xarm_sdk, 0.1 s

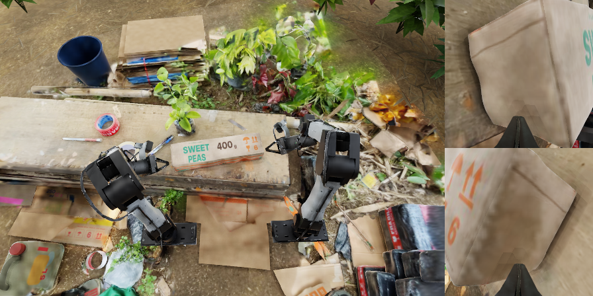R 332 -162 66, 7 82 -57, 51 -52 -68, 0. L 273 278 68, 37 -74 -55, -14 -64 76, 0. Camera -125 41 951, 47 0 -88, -2 -100 -1
right.set_servo_cartesian([332.4, -162.2, 66.1, -129.7, -27.3, 15.7])
right.set_gripper_position(0)
left.set_servo_cartesian([272.7, 277.9, 68.3, 126.2, -19.8, 12.6])
left.set_gripper_position(0)

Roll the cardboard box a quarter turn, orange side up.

right.set_servo_cartesian([330.7, -164.6, 45.0, -147.8, -48.1, 46.6])
left.set_servo_cartesian([268.7, 277.8, 47.3, 137.3, -42.3, -12.2])
